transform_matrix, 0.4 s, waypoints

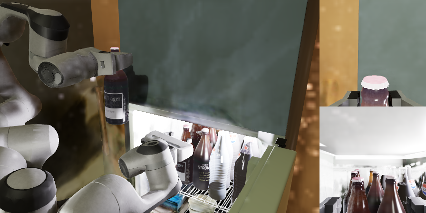R 569 -198 256, 94 33 6, 34 -94 -2, 78. L 346 -123 584, 80 60 8, 60 -80 0, 33. Camera 84 -994 684, 43 85 -31, 89 -45 0
right matrix: -0.048 0.336 0.941 0.569 -0.036 -0.942 0.334 -0.198 0.998 -0.018 0.057 0.256; gripper: 0.078
left matrix: -0.065 0.599 0.798 0.346 -0.045 -0.801 0.598 -0.123 0.997 0.003 0.079 0.584; gripper: 0.033

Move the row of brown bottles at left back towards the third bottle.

right matrix: -0.026 0.408 0.913 0.606 -0.012 -0.913 0.408 -0.162 1.000 0.000 0.029 0.251
left matrix: -0.067 0.571 0.818 0.352 -0.048 -0.821 0.569 -0.126 0.997 -0.001 0.083 0.594; gripper: 0.000
